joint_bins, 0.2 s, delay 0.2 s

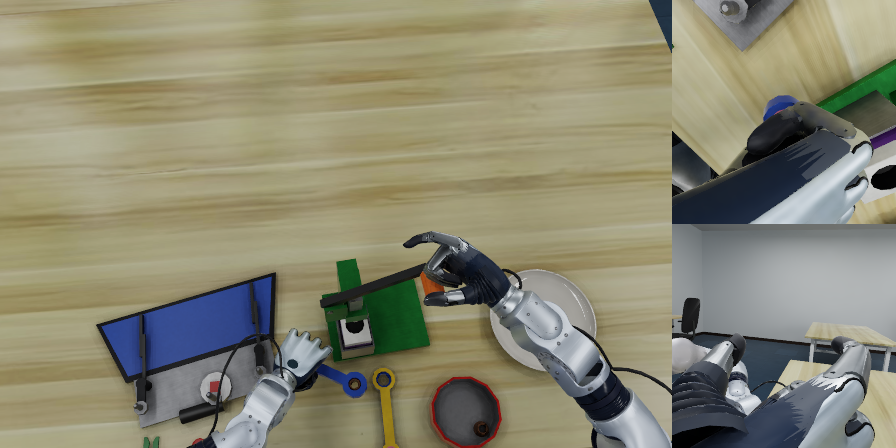R joints -52 -73 28 -16 90 11 7, 293 -53 411, -24 94 25, 97 23 6, 58, tips 17 59 138, 18 132 135, -1 78 86, -15 79 84, -29 84 78. L joints -23 63 -50 -36 35 28 -24, 254 88 89, -6 -16 -99, 89 -45 2, 15, tips -4 85 130, -7 113 131, 4 82 83, 18 84 81, 32 88 73. Camera 71 45 1030, 43 0 -90, -5 -100 -2

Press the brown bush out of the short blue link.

128 128 128 128 128 128 128 172 128 128 128 128 128 128 128 128 128 128 128 128 128 128 128 113 114 120 134 142 147 116 0 128 128 128 128 128 128 128 128 128 128 128 128 128 128 128
